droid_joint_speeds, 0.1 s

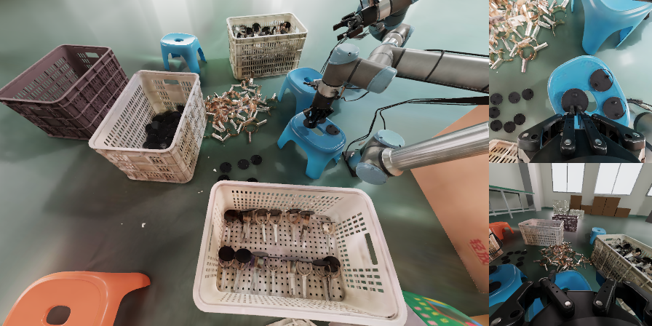R joints 130 -162 135 -111 -128 -155, 150 -224 423, 85 -11 -52, -9 -99 6, 87. L joints 50 -114 122 -98 -90 -134, 325 204 243, 0 0 -100, -100 -6 0, 9. Camera 679 757 837, -4 -52 -85, -100 7 0

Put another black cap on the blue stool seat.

[0.00, 0.00, 0.00, 0.00, 0.00, 0.00, 0.00, -0.06, -0.07, 0.13, -0.06, 0.00, -0.06, 1.00]
